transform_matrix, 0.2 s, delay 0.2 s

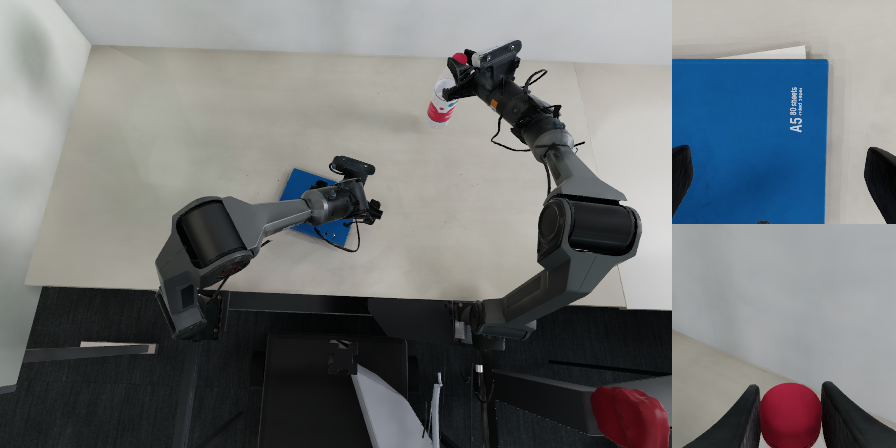R 515 -231 253, 84 44 -30, 48 -88 5, 31. L 260 -3 67, 31 2 -95, -29 -95 -11, 98. Camera -41 15 878, 29 0 -96, 3 -100 1
right matrix: 0.239 0.480 0.844 0.515 0.189 -0.876 0.445 -0.231 0.952 0.053 -0.300 0.253; gripper: 0.031
left matrix: 0.907 -0.287 0.309 0.260 -0.308 -0.951 0.021 -0.003 0.288 -0.114 -0.951 0.067; gripper: 0.098

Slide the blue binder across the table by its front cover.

right matrix: 0.275 0.431 0.860 0.531 0.144 -0.902 0.406 -0.232 0.951 0.012 -0.310 0.248; gripper: 0.021
left matrix: 0.909 -0.284 0.305 0.259 -0.308 -0.951 0.033 0.000 0.281 -0.124 -0.952 0.062; gripper: 0.099
